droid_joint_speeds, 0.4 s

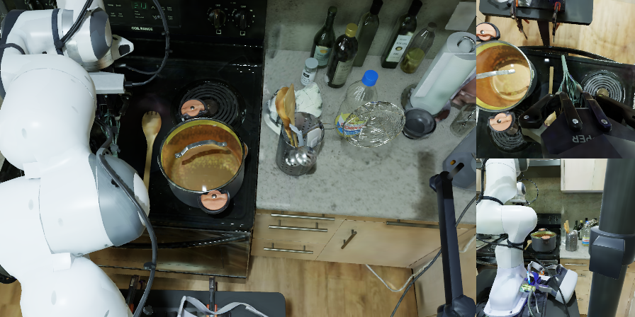R joints 14 20 -3 -95 5 95 6, 543 131 245, -36 2 -93, -4 100 3, 24. Camera 16 -182 1098, 45 0 -89, 0 -100 0

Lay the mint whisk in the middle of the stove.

[-0.01, 0.68, 0.03, 0.73, 0.04, -0.17, 0.03, 1.00]
